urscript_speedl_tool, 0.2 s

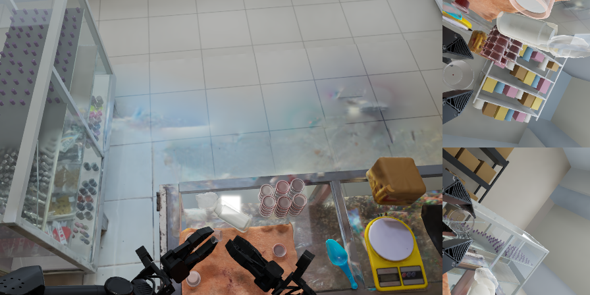R 48 1086 276, -73 2 68, 42 80 42, 48. L -16 1105 301, 75 2 66, -27 -91 33, 43. Camera 1258, 1 88 48, 100 -1 0

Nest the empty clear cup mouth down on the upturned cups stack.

speedl(in_tool([0.015, 0.003, -0.003, -0.01, 0.07, 0.08]), a=5) # right
rq_move(136) # right
speedl(in_tool([-0.008, -0.002, 0.013, -0.06, 0.04, -0.16]), a=5) # left
rq_move(156) # left
